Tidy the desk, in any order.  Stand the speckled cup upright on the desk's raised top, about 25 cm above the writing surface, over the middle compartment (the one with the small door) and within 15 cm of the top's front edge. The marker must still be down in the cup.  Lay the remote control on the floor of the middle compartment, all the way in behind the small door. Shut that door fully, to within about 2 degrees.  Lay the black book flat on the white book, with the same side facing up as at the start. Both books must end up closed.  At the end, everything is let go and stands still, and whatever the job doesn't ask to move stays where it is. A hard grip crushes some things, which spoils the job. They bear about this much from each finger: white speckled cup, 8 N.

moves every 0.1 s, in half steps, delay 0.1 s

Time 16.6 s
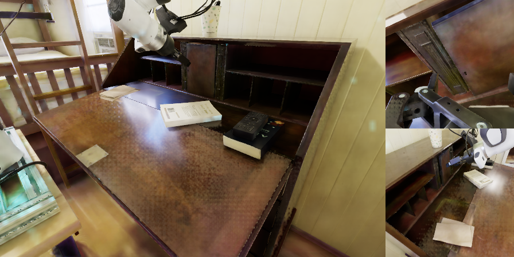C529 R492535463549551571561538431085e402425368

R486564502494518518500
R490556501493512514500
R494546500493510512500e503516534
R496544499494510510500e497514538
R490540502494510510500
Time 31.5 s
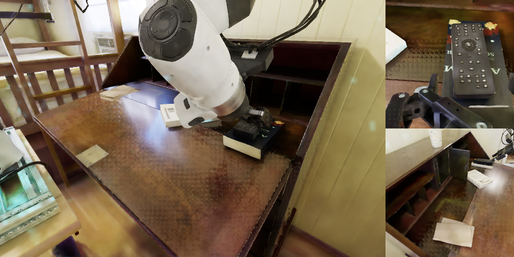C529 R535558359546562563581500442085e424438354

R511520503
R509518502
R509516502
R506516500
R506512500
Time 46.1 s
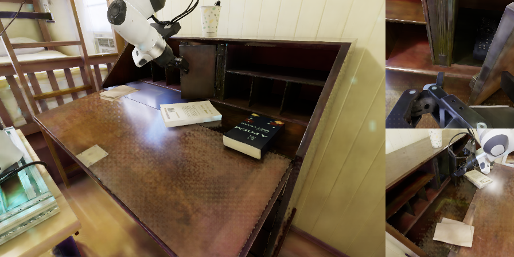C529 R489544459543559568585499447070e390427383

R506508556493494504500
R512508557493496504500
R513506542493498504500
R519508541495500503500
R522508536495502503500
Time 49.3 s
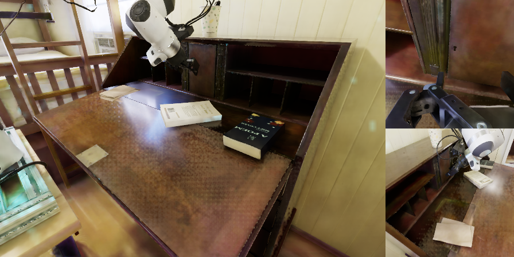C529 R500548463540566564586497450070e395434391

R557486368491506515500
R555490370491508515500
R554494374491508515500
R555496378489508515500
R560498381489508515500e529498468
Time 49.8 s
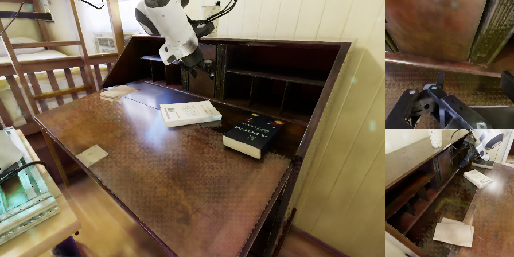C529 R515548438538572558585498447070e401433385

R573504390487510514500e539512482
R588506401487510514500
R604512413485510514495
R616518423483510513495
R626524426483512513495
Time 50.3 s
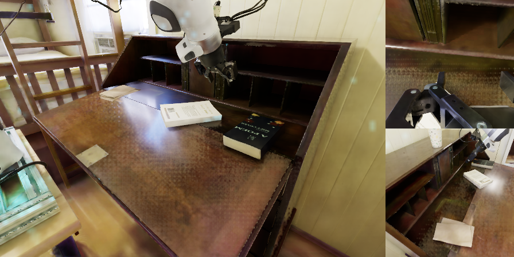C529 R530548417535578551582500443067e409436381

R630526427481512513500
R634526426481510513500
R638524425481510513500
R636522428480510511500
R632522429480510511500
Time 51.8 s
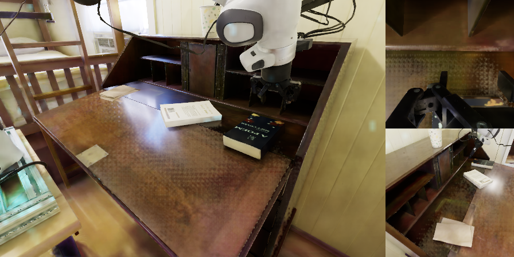C529 R568560393528589535577500436064e436467380

R508482498496504501500
R508482498
R508482498
R508482498
R506482499
R506484499
R502490500
R500494500
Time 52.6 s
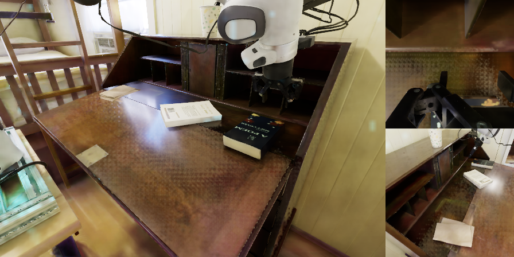C529 R569558393528590534576500435064e436467380

R500496500
R500496500
R500496500
R500496500
R500494500
R500496500
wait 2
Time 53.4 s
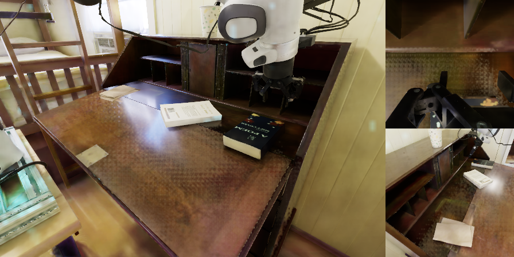C529 R569558393528590533576500435064e436467380

hold
R499508502
R499516502
R497538505
R497558505498502499500
R495564505
R498564507
R498548500502504493500
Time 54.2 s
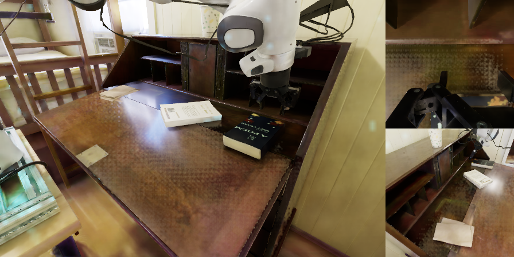C529 R568566392526591531576501435064e437470380

R496530493502504493500
R489514480502504493500
R480504472501504496500
R469498460501506496500
R458494451501508498500
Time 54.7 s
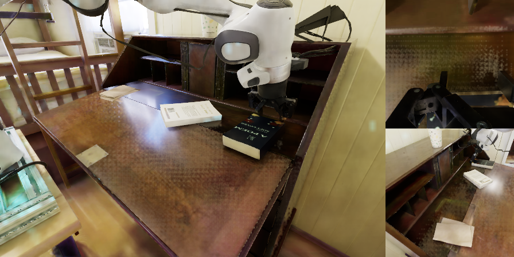C529 R567572389526592529574500433064e438472381

R445494440501510498500
R433494433501510498500
R424494429498512500500
R415494425497512505500
R426494447497510505500
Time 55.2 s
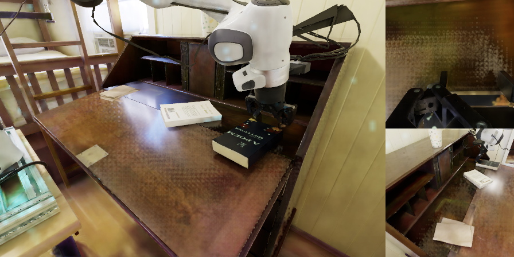C529 R561573378527593526569500428064e436467381

R422496446494510508500
R417498443489510513500
R424498452489510513500
R419496451491512515500
R412496448494514516500
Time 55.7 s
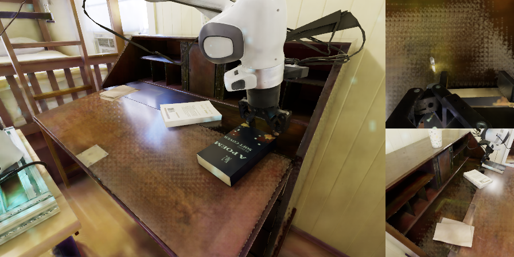C529 R552573366522596518564499423064e432462383

R421496458497512513500
R416498455501514510500
R409500453502516508500
R421498465504512507500
R414500462505514505500
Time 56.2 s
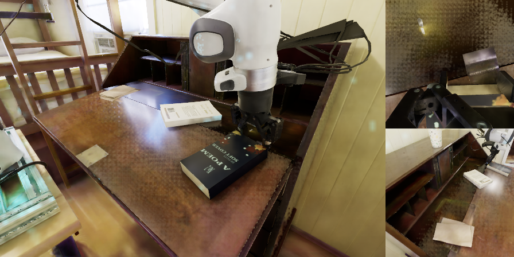C529 R542574356517598512557500418064e430459384

R410500461505516503500
R422500470504512501500
R415500468506514499500
R411502465505516497500
R421500473505514497500
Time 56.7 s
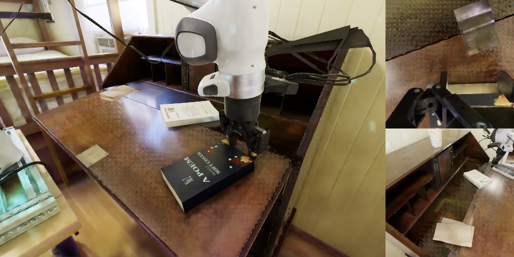C529 R532576347514598511549503413064e428454383

R412502471505514497500
R408502470507514496500
R417502476507510494500
R409502474505510497500
R407502474505510497500
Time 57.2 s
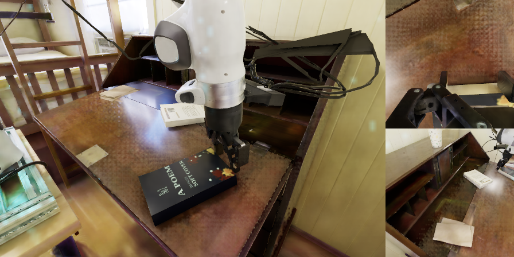C529 R521577339515598511540504408064e425450382

R414500481505510495500e463444476
R418500486505508495500
R423500491505506495500
R429500498505504495500
R436500500505502495500
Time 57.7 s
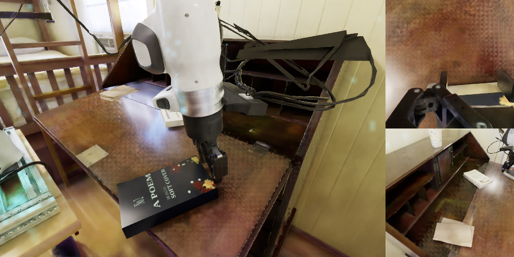C529 R511578333515598510533505406064e422445380

R443500502503502495500
R449498503
R452498504
R453498504503500495500
R455498503
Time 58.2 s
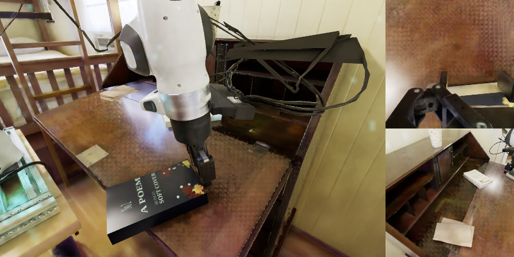C529 R506579332515598510530505405064e420443379

R457498503
R459498502
R464498505
R467496507
R469496508
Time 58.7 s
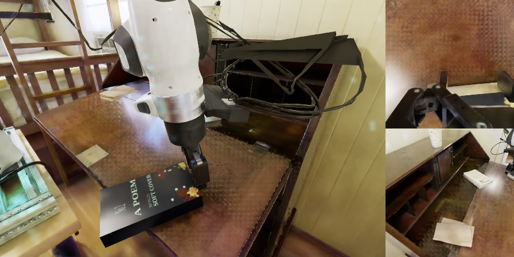C529 R503579331515598511529506405064e420442378

R471496509
R473496509
R473496509
R473496509
R473496509
R473496509
R475498508
R479498505
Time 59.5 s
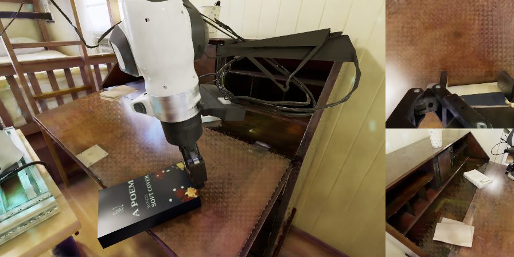C529 R502579331517598511530505405064e419441378

R486498503
R494500501
hold
hold
hold
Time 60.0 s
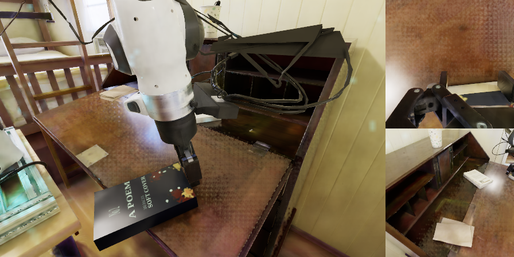C529 R500578332517598512531506405064e417439377

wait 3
R502500500
R506498500
R513482503
R520466505
R517438504504504501500
R511416501508508500500
R483416490524520498500
R452426481543530497500
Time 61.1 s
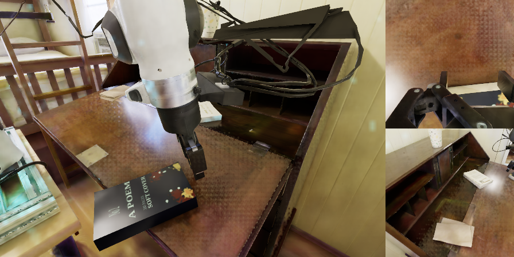C529 R502571331520597511530505405064e414435375

R418446469561540495507
R402456465572548492507
R400460464579550486507
R404460463582552481500
R410464461581552479500
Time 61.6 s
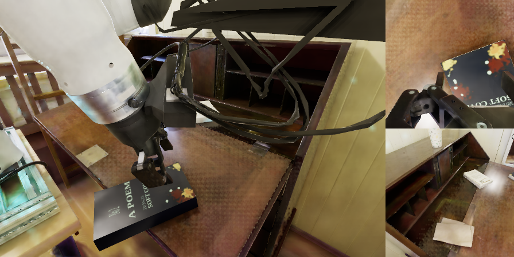C529 R487565323530588536504537407072e407425358

R415470458579552480500
R417484451576552481500
R418496445574552481500
R416514439570550484500
R413530436569548488500
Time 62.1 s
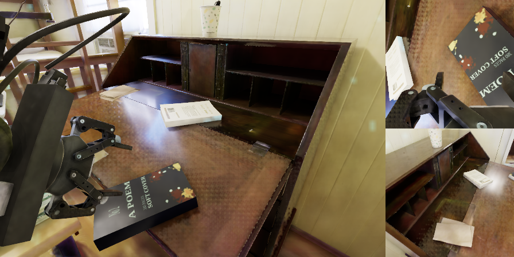C529 R469560315558557558484578440072e407425341

R423552443564544492500
R434568451559538495500
R452586465551530497500
R468596473545522497500
R483590482534514497500
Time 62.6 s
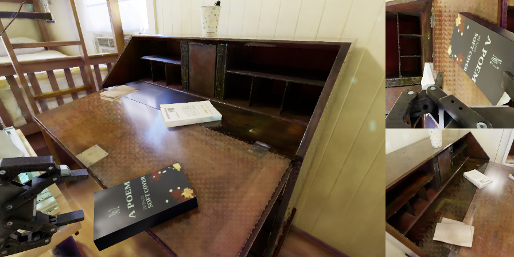C529 R456567306579531554479595477072e423441324

R490582486526508497500
R495560489518502499500
R499540490514498498500
R501522489510498499500
R501512489508498498500
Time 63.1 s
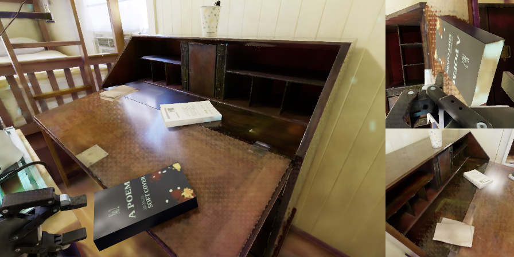C529 R454579306582525552478597488072e431456314

R499506490508498498500
R498504490508500498500
R498504492508500498500
R496504493508500498500
R496504493508500498500
R496504493508500498500
R496506493508500498500
R496504493508500498500
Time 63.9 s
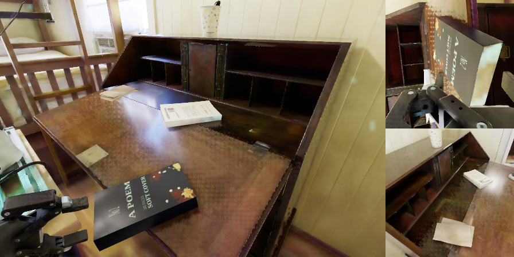C529 R454579305582525552478597488072e432457314

R496506493508500500500
R497506495508498500500
R499504494508498500500
R499504494506498500500
R499504496506498500500
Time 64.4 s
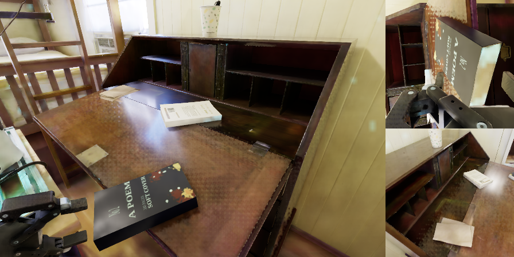C529 R454579305582524552479597488072e432458313

R497504497506498500500
R497504497506498500500
R497504497506498500500
R497504497506498500500
R497504497506498500500
R497504497506498500500
R498502499506500500500
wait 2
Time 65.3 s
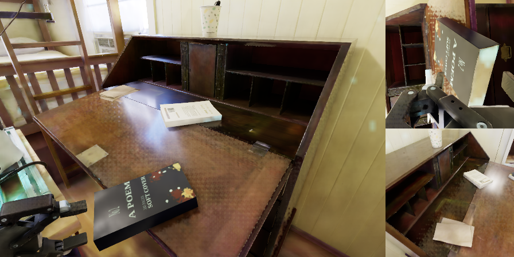C529 R454580304582523553479597489072e433459312

hold
hold
hold
hold
hold
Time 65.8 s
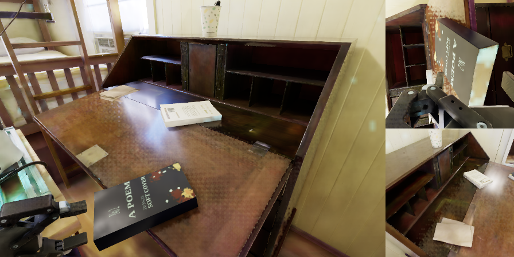C529 R454580304582523553479597491072e433460312

hold
hold
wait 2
R505502503
R510502508
R524506514500502500500
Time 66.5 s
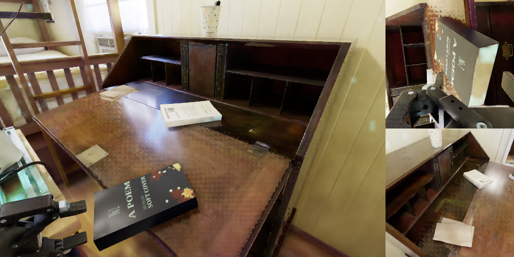C529 R454580304582522553479597491072e433460312

R537510522
R548514525
R552516526497506503500
R553518528495504505500
R551518528495504505500
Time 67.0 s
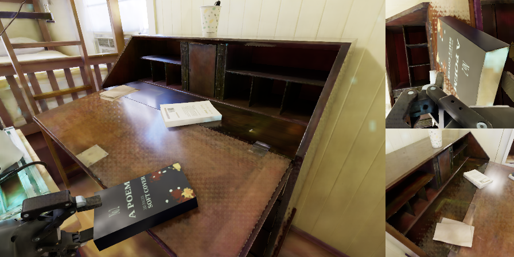C529 R460581309582519553481598494072e434460313

R543516524495502505500
R535514516495502505500
R522510507493504506500
R515510500493504506500
R508504498495504505493
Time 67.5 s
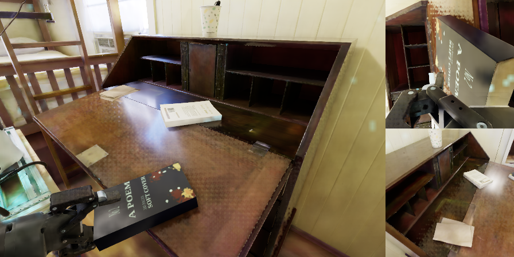C529 R466582312582519554481598494072e435460316

R506500499495504505493
R503490495499504502487
R500480492502504500492
R497466488503504497460
R493454487507504494461
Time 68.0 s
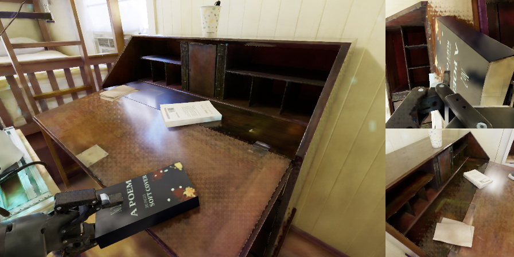C529 R466582312582519554481598495056e435460316

R490448486508504492460
R488446486508504492460
R491456490507504494465
R490472492504504499469
R494476501500504500471
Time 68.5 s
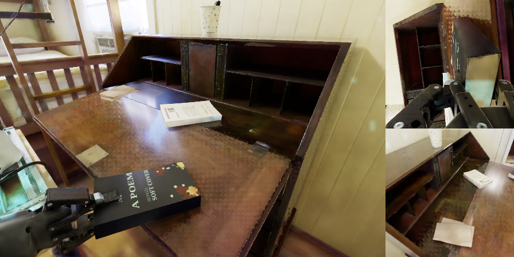C529 R465575310583512554486599500030e433459313

R501470510500502498471
R509452520498502492471
R516434531497502488490
R523420540494502485490
R525414547494500483490
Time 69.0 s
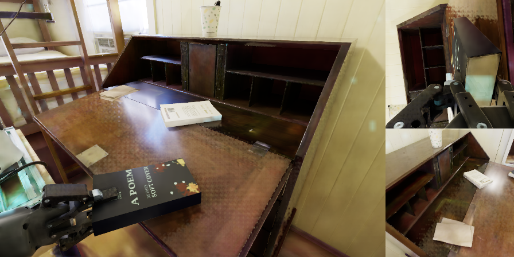C529 R466572310584510554488599501030e431456314

R519424543492500484490e465432532
R513438536493502487490e470442526
R505456526494502491490
R499472521494502493490
R499482519493502496490
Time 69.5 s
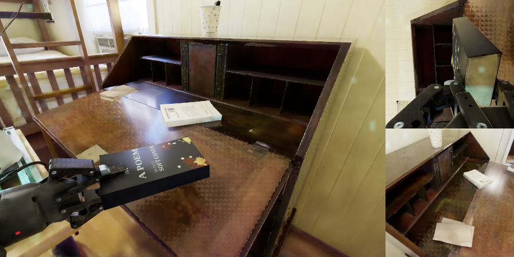C529 R469562315584504554495600500030e428449317

R498488517493502498490
R498488515493502498490
R500488515493502498490
R500486515493502498490
R500486515495502497490
R500486515495502497490
R500486515495502497490
R500486515495502497490
R502486514493502498490
R501488512
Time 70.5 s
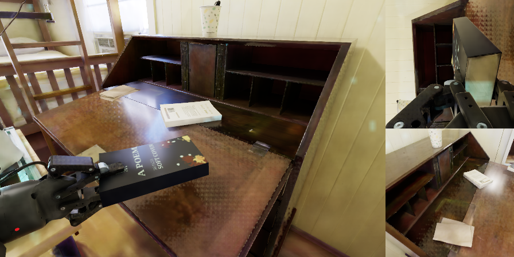C529 R469562315584504554496600500030e428449317

R502492510
R501496506
hold
hold
hold
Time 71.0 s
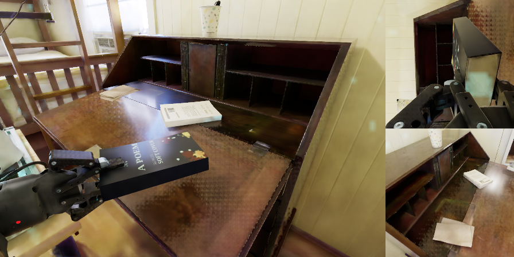C529 R469560317585503553497600499030e427447318

hold
hold
R503500495
R503500495
R501500496
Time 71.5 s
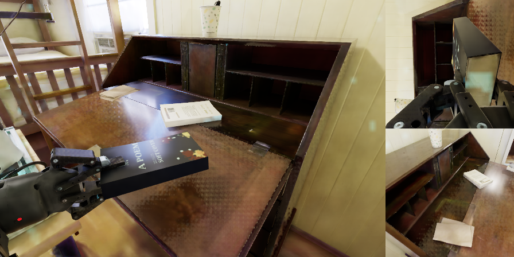C529 R469560317584504553496600497030e426446319

R501502496
R501502496
R508496508
R515488519
R527476541501500504490
R536464561
R539458562501498506490
R541454570501498506490
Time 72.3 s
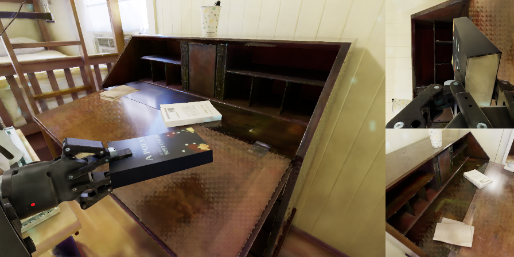C529 R471559321584506553496600495030e425443322

R542454574503500505490
R542456576503502505490
R539462581504502507490
R536466586504502507490
R536468586504500507490
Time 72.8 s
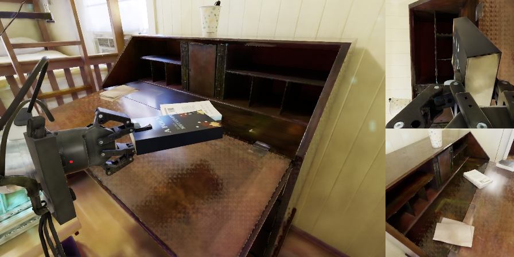C529 R479552338583510555493600493030e415431334

R535472588503500505490
R533474589503500505490
R531478587501500506490
R527482590502500508490
R525482591502500508490
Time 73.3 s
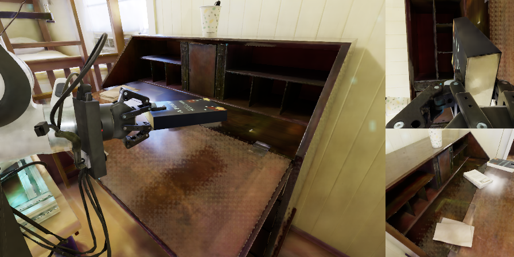C529 R484549355582513556490599492030e406424341

R523482591501500506490
R520484592501500506490
R516488595503500505490
R516490593501500506490
R512496594501500506490
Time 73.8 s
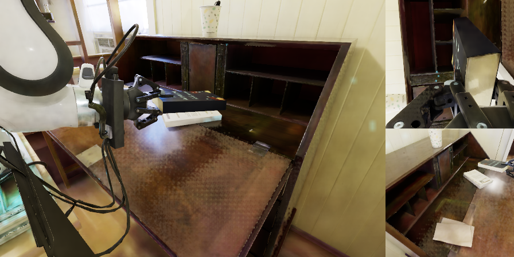C529 R486547373581517556486599491030e400421347

R510498595501500506490
R509500593501500506490
R508508587
R509514576499498504490
R514518564
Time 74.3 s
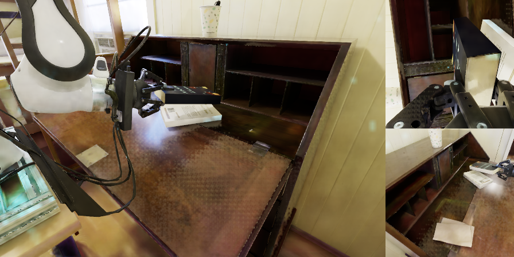C529 R485548390580520557482598491030e397420352

R519516543
R523522531
R524530523
R524536523
R524534523
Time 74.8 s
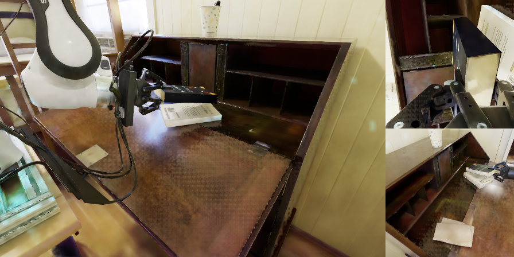C529 R483550397579522557480598491030e398421355

R524532521e553526515
R525530516e552526511
R526528512
R528524505
R528522503
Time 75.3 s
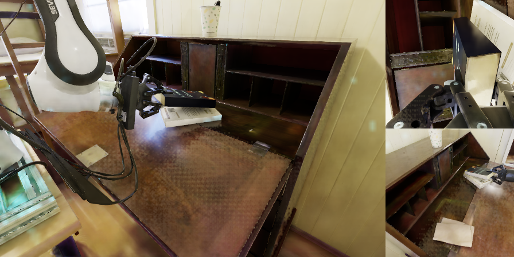C529 R483554399578523558479597489030e402423357

R528520505
R528516505
R528512505
R526508504
R526506504
